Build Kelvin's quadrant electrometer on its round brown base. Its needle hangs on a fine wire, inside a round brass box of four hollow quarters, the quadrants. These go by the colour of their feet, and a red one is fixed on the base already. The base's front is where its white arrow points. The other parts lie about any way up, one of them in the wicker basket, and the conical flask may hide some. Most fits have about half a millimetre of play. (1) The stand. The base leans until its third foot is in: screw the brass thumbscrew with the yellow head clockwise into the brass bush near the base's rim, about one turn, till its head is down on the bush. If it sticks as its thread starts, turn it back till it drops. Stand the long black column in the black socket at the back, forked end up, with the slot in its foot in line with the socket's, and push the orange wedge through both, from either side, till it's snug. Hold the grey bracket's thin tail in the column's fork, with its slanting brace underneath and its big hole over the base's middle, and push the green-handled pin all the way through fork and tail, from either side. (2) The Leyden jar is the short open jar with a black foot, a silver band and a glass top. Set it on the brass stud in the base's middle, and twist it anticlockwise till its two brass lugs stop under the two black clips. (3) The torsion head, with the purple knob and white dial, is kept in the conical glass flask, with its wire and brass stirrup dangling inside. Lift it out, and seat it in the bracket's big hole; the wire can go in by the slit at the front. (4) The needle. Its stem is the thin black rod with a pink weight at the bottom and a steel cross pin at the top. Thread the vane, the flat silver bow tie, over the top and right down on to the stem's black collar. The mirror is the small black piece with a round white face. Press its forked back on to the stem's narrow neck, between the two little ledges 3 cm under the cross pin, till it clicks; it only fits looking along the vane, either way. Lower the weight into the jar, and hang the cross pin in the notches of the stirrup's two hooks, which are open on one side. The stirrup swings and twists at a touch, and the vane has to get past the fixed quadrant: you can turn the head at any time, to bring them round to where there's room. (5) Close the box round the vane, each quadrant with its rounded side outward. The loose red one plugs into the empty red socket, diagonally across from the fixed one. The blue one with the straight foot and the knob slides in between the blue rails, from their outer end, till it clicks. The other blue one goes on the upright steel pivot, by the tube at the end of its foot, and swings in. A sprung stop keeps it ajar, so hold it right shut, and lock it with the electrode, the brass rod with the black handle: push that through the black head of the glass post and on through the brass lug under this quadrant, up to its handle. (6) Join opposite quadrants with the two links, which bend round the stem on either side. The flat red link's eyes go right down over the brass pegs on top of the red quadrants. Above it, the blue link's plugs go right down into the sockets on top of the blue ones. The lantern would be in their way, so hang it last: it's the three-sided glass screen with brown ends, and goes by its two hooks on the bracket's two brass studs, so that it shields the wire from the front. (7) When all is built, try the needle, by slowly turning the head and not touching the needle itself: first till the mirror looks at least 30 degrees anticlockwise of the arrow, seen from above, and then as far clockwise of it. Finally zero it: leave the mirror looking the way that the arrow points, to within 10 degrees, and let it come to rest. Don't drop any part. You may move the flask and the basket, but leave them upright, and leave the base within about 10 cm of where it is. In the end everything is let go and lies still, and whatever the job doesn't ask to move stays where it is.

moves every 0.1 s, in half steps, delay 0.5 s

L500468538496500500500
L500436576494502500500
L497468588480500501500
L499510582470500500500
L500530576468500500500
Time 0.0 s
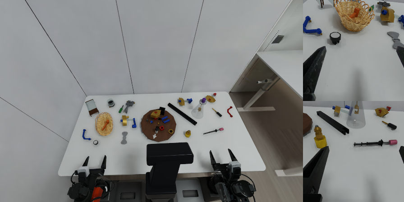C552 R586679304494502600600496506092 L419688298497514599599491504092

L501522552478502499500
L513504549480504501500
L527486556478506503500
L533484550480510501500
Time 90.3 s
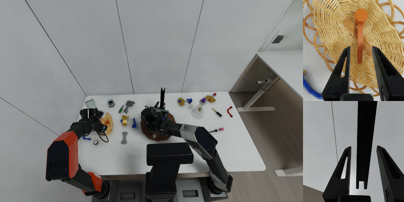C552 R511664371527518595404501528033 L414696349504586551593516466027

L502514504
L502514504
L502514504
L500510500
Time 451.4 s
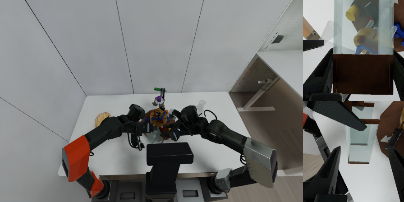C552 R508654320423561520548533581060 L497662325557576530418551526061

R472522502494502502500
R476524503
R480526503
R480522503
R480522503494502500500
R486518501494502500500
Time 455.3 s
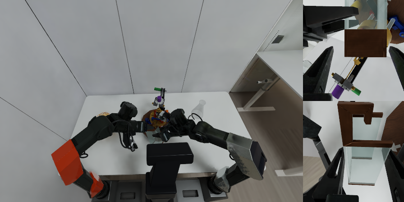C552 R498663322423561519549537579047 L491652322558575531419552527072

hold
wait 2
R503488512514494509490 L496498502492488492500
R507476526525490517490 L492496504485478483500
R514474531529490520490 L488490503485474479500
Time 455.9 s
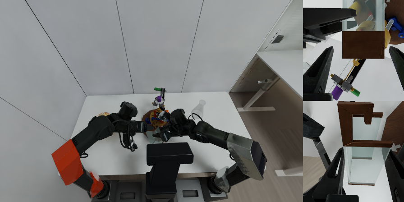C552 R499663322423561519549537579047 L490653322558576530419551527072

R516478533527492520490 L486484503487474477500
R516480531527492520490 L486482503487476475505
R516482533529492518490 L486484505485476475505
R514482533527492518490 L486484505485476475505
R514484533527492520490 L486484505485478475500
R514486535527492518490 L486484503485478475500
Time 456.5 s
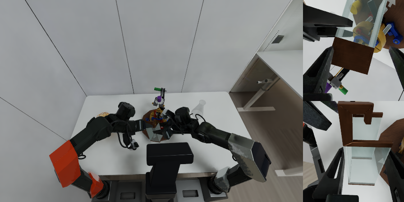C552 R499659325417551522540529587047 L490653322560573531421560512072

R514490537527492518490 L486484505485478477500
R514494541521492513490 L486484503485480475500
R514502545516492509490 L486484505485478475500
R513510551508494504490 L484484505485478475505
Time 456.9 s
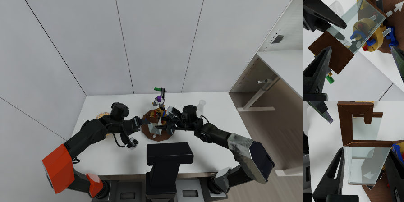C552 R501653332408531524529514595047 L488650323567566534434574488078

R513514555 L486484503483480475505
R511516557498496498490 L484484505483482473500
R511514555496496498490 L486484505483482473500
R510516545 L484484505483482475500
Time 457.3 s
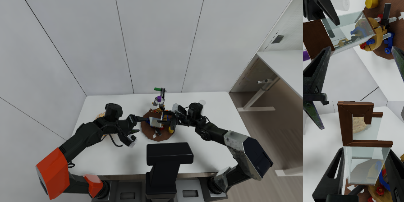C552 R504648337403515521521500598047 L485648324572558537450581469079

R510520543496510496490 L484484503483482475500
R512520541498514496490 L484484505483482473505
R514520541498516496490 L484484503483484473505
R514520541496516496490 L484484505483486473505
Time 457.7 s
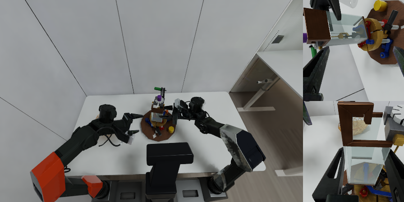C552 R505647343402511514513497599047 L483645325577550539471583452083

R514520541496516496490 L484482505483486473500
R514520541496516496490 L484484505481486473500
R514520541496516496490 L484482503481486473500
R514520541496516496490 L482482505481488473500
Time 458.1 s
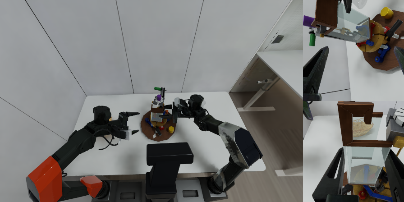C552 R505646343401511509509496600047 L481643326580542542493578437086

R514520541496516496490 L482482503483488473500
R514520541496516496490 L482484505481488473500
R514520541496516496490 L484482503482490471500
R514520541496516496490 L482482505481490473500
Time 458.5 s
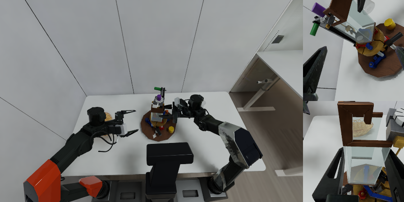C552 R505646343401511509509496600047 L479640327583534544511568428089

R512520541496516496490 L482484505481492473500
R512520541496516496490 L482482505481494473500
R514520541496516496490 L482482505479494473500
R514520541496516496490 L482482503481494475500
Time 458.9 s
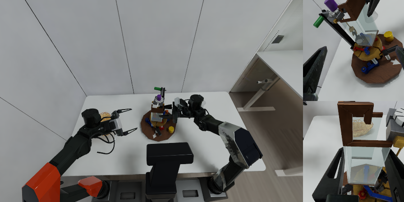C552 R505646343401511509508496600047 L475637328585523547531549419089

R512520541496516496490 L484484503485496479500
R512520541496516496490 L486486501489496481500
R514520541496516496490 L488488503489498483500
R514520541496516496490 L488488501487500483500
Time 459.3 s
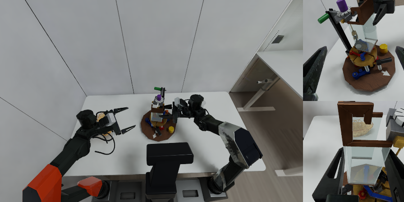C552 R505646343401511509508496600047 L472634329587514548543528414089

R512520541496516496490 L486488503487498483500
R512520541496516496490 L490492503493498490500
R514520541496516496490 L496496502
R514520541496516496490
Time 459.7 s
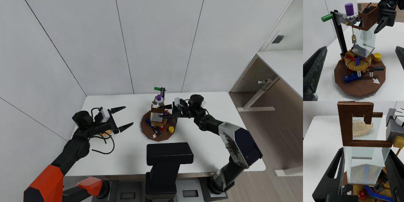C552 R505646343401511509508496600047 L470632330587507549548510413089

R512520541496516496490
R512520541496516496490
R514520541496516496490
R514520541496516496490
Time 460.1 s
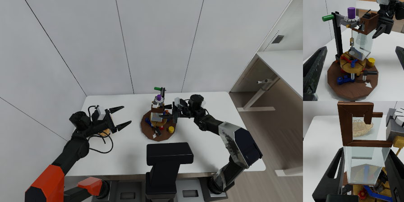C552 R505646343401511509508496600047 L468630330587504549549498413089

R512520541496516496490
R512520541496516496490
R512520541496516496490
R512520541496516496490
R512520541496516496490
R514520541496516496490
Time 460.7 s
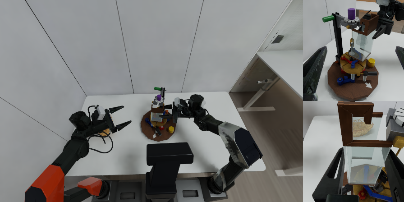C552 R505646343401511509508496600047 L468630330587503549549499413089

R500500500500500500490
hold
R502502504
R502504504
R500504504
R498502498
R497502490
R497504486498506500490
R495506484498506500490
R495510484496508498490
R497512486496512498490
R497510486496506498490
R495508482496506498490
R495512486496510498490
R495510484
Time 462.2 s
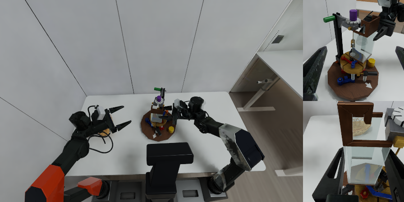C552 R505647342402511514513496599047 L468630331587503549549499413089

R497504486
R498500492
R498502494
R496502494
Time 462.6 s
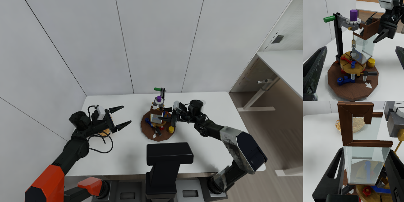C552 R505649342403513522522497598047 L468630331587503549549499413089

R496502494
R498502496
hold
hold
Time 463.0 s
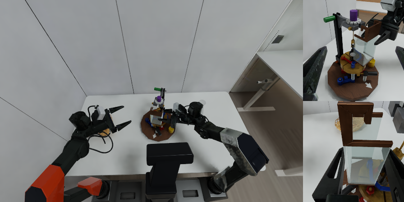C552 R505650341404514523523497597047 L468630331587503549549499413089

hold
hold
hold
hold
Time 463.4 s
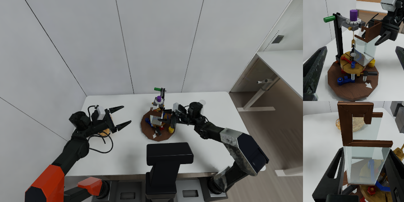C552 R504650340404514523523498597047 L468630331587503549549499413089

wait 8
R501500510500496500490
R505498518500492498490
R506498530500494498490
R508500537500498498490
R507504526
R505504524502498498490
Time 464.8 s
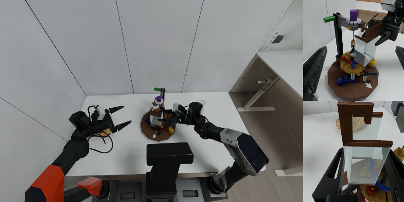C552 R504650340403514522522498598047 L468630330587503549549499413089

R505502522
R507500524
R507502522
R507500522
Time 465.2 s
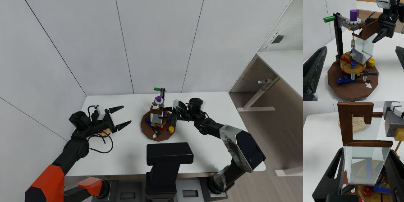C552 R505649343403514518518500598047 L468630330587503549549499413089

R507500522
R505502516
R503502510
R502502506
